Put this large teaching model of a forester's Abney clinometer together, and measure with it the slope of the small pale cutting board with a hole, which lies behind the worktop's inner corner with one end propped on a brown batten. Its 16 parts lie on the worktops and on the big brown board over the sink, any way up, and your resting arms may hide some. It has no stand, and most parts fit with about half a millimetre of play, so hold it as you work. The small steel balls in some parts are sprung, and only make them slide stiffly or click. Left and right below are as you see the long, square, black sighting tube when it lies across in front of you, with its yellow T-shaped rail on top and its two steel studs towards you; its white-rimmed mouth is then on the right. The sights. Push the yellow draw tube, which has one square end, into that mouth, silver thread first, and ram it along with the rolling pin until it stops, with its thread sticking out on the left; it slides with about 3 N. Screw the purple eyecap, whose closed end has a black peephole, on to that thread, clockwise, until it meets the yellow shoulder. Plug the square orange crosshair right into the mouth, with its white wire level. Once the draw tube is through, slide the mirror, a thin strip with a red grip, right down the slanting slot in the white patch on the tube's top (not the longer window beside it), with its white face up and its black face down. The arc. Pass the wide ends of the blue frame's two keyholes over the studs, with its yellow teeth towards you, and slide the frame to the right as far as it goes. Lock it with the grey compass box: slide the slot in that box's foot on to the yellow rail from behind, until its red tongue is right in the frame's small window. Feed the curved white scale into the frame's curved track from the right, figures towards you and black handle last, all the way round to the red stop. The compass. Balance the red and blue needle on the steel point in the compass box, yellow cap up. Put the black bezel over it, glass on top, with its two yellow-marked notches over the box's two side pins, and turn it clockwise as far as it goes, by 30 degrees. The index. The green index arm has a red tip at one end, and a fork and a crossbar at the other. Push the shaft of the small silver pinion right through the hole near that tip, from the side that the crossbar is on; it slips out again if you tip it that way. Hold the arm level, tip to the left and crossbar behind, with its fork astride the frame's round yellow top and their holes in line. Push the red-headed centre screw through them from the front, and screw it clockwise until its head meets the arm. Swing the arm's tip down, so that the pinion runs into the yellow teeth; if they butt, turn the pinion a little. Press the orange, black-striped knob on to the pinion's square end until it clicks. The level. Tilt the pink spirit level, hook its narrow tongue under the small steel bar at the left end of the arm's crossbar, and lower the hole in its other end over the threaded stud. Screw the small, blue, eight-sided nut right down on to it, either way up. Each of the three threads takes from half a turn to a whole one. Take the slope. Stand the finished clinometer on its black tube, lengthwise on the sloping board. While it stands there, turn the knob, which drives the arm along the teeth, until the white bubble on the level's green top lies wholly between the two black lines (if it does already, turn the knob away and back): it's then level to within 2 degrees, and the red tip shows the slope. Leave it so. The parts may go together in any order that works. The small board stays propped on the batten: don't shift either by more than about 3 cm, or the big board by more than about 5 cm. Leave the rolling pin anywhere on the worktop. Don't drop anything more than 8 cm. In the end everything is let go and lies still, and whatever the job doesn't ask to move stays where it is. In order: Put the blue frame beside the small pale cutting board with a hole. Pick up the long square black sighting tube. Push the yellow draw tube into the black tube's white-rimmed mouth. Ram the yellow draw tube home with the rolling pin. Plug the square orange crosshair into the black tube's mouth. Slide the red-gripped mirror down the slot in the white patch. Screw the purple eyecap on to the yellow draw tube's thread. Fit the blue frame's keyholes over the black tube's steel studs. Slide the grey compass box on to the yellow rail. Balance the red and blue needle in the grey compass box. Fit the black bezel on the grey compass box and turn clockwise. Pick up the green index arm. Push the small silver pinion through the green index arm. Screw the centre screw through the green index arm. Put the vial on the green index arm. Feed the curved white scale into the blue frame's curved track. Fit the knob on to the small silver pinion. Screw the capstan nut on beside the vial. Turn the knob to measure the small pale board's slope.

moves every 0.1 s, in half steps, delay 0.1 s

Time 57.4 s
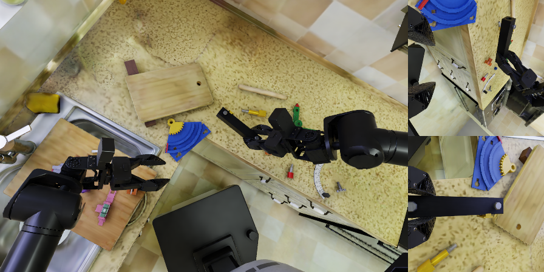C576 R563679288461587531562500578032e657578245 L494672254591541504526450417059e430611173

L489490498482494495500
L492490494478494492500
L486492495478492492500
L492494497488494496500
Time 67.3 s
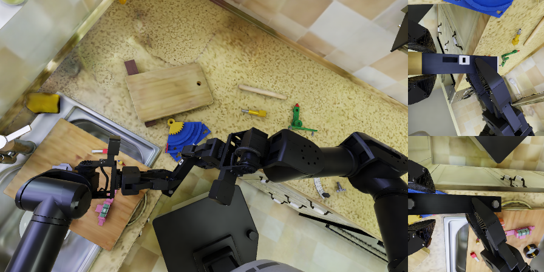C576 R509669264449586499422454542044e626621252 L503672249596529503527414457032e433614177

hold
hold
R507492500
R512480501
R512476504
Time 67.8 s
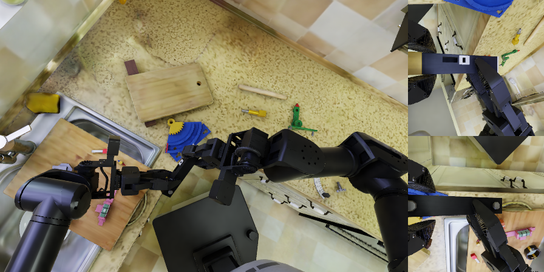C576 R510668264450586498421455542044e626620252 L503672249596528503527414457032e433614177

R512474504502500501508
R516474501500500500508
R515470503500500500507
R515470503
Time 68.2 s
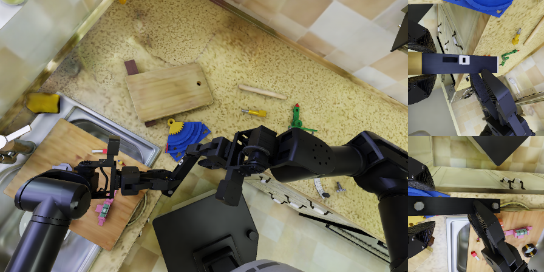C576 R512664264450586498421455542051e629619252 L502672249596528503527414457032e433614177

R511478502
R512480504
R515476503
R512478504
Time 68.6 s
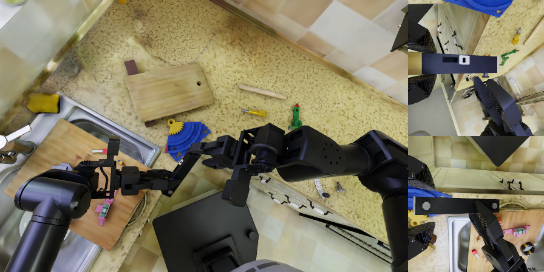C576 R515659264450586498421455542052e631617253 L502672249596528503527414457032e433614177

R503488502
hold
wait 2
R509502508497504501500 L500498500502502501490
R517506514496508499500 L499496502503504502490
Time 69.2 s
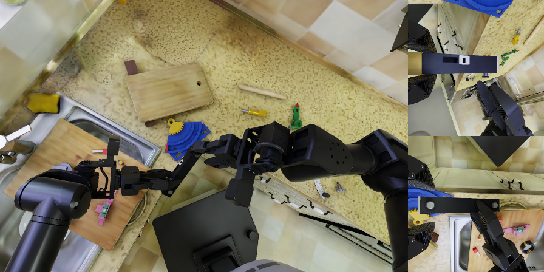C576 R516657265449586498422455543053e632616252 L503671249596528503527414456032e432614177

R524512521496510499500 L496496502504504505490
R522514520496510499500 L497498501504504505490
R522514520497510498500 L498498499502504504490
R517510514497506498500
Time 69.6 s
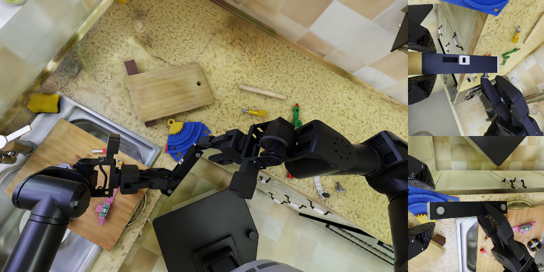C576 R520660269450587499424457549053e635615251 L502670249595531501527416453032e432613178

R517508514496506499500 L498500499502504504490
R521510519496508499500 L498500499504504505490
R522512520496510499500 L499498502504504505490
R522512520496510499500 L498500503504504505490
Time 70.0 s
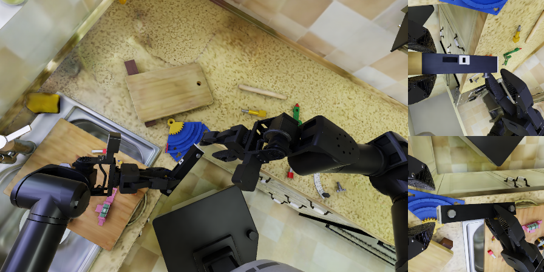C576 R524661272451587499427459554053e638615250 L502670249595533500528418451032e432612178

R522512520494510498500 L498500503504504505490
R522512520494510498500 L502498501502504504490
R522512520496510499500 L502498501502506504490
R519510515497508498500 L502500501502504504490
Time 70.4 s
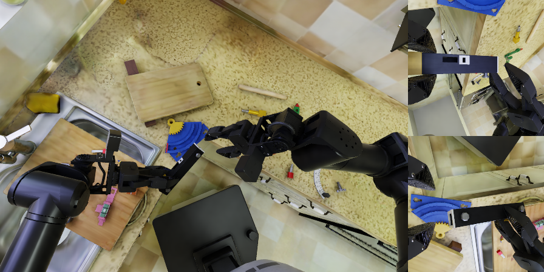C576 R527663275451587499429461559053e640614249 L501669250594535499529419449032e432611179

R521510515497508498500 L502500501502504504490
R521510515496510499500 L501500503504504505490
R525512520496512499500 L501498503504504505490
R524512519494510498500 L502500504504504505490
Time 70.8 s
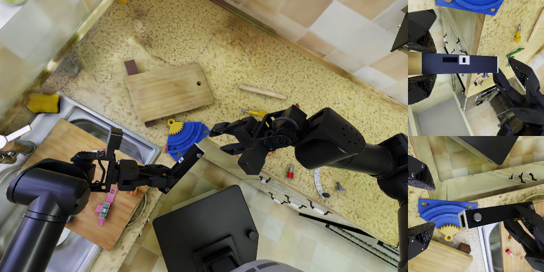C576 R531665278452588500433463564053e642614248 L501669251593538497530421446032e432610180

R525512520494510498500 L502502504503504507490
R525512520496510499500 L502500504503506507490
R525512517496510499500 L502500504504506505490
R518508513496508499500
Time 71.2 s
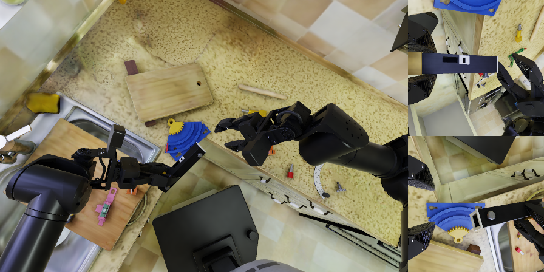C576 R536667282452588500437466570053e644613247 L501668252591541496531424443032e432609181

R518508513496508499500 L501502503502502504490
R521510515496510499500 L501500503503504507490
R526512518496510499500 L501500506503504507490
R526512518496510499500 L502500504504504505490
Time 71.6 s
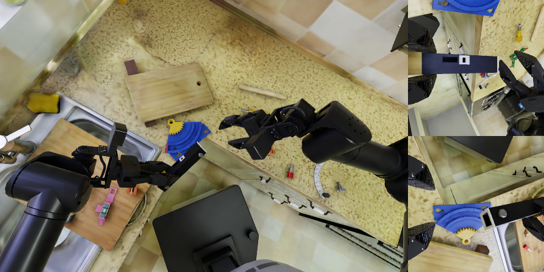C576 R539668284453588500441468575053e646613245 L501668252590543495532426441032e432608182

R526510518494510498500 L501500503504506505490
R525510517494512498500 L499500504504506505490
R525512517496512499500 L501500506504504505490
R516510511498506499500 L502502504
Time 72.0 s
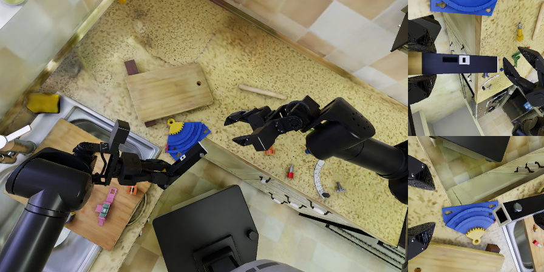C576 R545670288453588500447472580053e648612244 L501667253588546493533429438032e432607184

R519508511497506498500 L501502503502502504490
R523508513496508499500 L499502504503504507490
R527510517496512499500 L501500506503506507490
R527512517496512499500 L502498504504506505490
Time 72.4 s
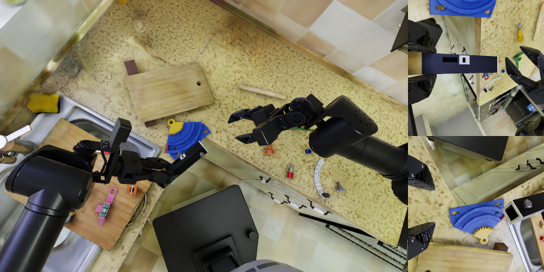C576 R549672291454589501452474584053e649611243 L500667254587549492533431436032e432607184

R526512515496510499500 L502500504504504505490
R526512518496510499500 L499500504504504505490
R526510518494510498500 L498500506503504507490
R518506510496508499500
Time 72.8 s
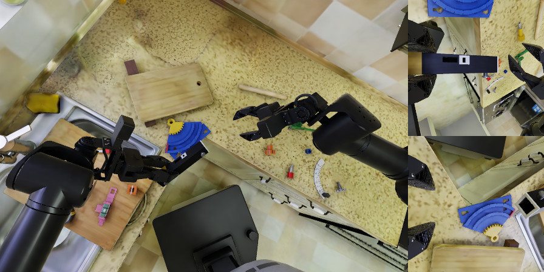C576 R553674294454589501457477588053e651610242 L500666255585552491534434433032e433606186

R518506510497508501500 L501500503502504504490
R523510513497508501500 L501502503504504505490
R529512515496510499500 L502500504504504505490
R529510515496512499500 L501500506504504505490
